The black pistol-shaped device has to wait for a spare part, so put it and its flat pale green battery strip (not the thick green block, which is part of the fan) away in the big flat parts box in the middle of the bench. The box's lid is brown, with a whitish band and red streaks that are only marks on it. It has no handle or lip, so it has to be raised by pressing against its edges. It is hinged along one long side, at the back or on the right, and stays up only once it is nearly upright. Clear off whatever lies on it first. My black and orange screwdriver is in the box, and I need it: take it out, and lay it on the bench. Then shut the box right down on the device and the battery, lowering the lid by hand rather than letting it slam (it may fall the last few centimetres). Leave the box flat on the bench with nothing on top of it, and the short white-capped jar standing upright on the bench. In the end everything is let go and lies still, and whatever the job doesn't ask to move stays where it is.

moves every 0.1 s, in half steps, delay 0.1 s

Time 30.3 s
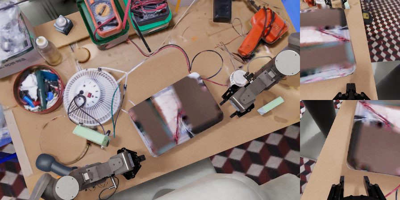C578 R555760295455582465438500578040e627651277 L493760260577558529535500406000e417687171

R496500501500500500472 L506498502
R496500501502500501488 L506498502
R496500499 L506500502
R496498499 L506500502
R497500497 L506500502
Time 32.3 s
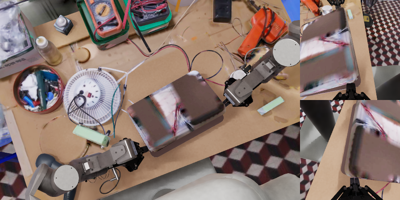C578 R550743297457583465438502579000e629644277 L495744267576559528536498407000e415687174

R451430551 L475422563
R446436560500498506500 L470428570
R442448567500500506500 L468442578
R439458570500500506500 L465454581
R439472570502500507500 L465470581
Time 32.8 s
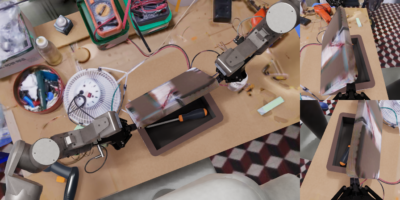C578 R542730312458583464438503578000e625650281 L487730281576558528535499406000e412687184

R439482568502500507500 L465480579
R445492558 L471492568
R449498551e451502551 L476500559
R458502537 L482504547e494492544
R463506528 L487506538e491488539
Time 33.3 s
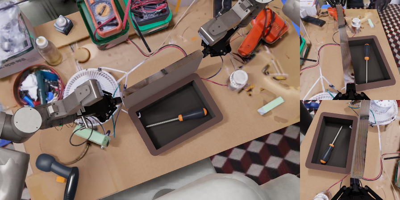C578 R533728328456583466439501579000e614658291 L477728298576558529536500407000e412688196

R480502516 L489504515
R497498508e493482515 L489500496
R515496507e501476509 L480498483
R528498516 L471500480
R522498516 L479500487e483482488
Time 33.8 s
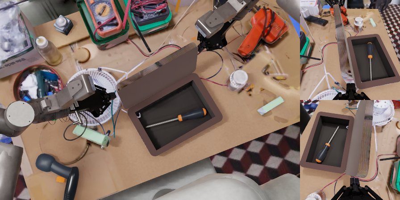C578 R532729332455582464437500578000e611656295 L473728300577557529535500406000e409686199

R509498505 L494500494e487488496
hold
hold
hold
hold
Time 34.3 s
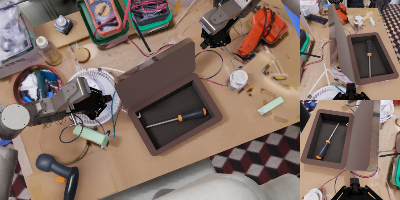C578 R533729334455582464438500578000e611655295 L471729299577557529535500407000e408684198

hold
R503476499500500500538
R504454495500500500538
R515462480502504494531
R527484465501508490512
R542522436501514484500e551458460
R553548417503518478500e555456449
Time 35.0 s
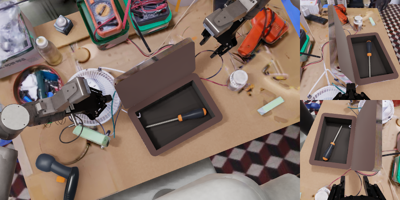C578 R536722330456583466440502580037e616650292 L471728298577557529535500406000e407684198

R542566405502518475500
R519572405502520475500
R487578401500520475500
R463578403500520475500
R437574410501516479500
